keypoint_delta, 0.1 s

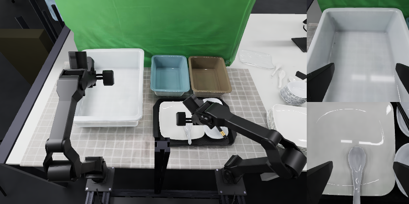R 191 757 412, -5 90 43, 100 4 2, 86. L -258 572 531, -3 66 75, 100 0 3, 86. Camera 863, 0 82 57, 100 0 0

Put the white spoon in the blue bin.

R483525469503508492512500492
